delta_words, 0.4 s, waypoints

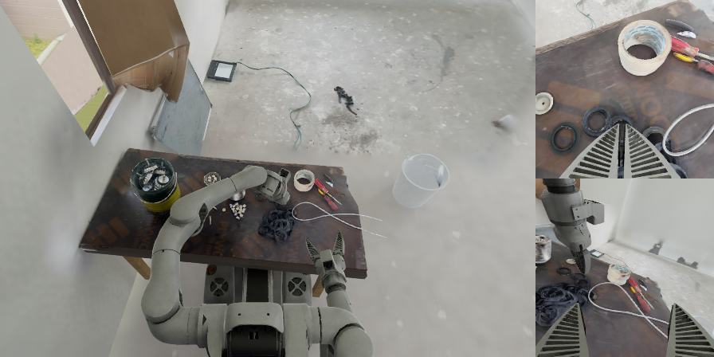R 237 1177 517, -2 36 93, 94 -30 14, 119. L 89 1287 748, 19 92 35, 87 0 -49, 5. Camera 1354, 2 83 55, 100 -2 0

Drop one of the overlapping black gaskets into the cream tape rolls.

L left 7 down 6 near 8 tipnear 1 close 1
